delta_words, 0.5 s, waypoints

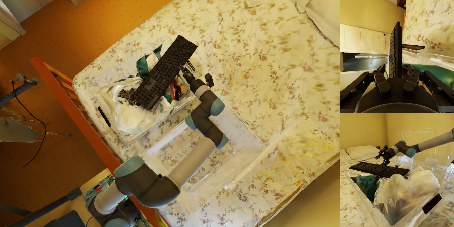R 72 1030 366, -53 38 76, 33 92 -23, 71. Camera 1301, 0 99 13, 100 0 0

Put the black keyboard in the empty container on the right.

R left 24 down 18 away 35 tipaway 0
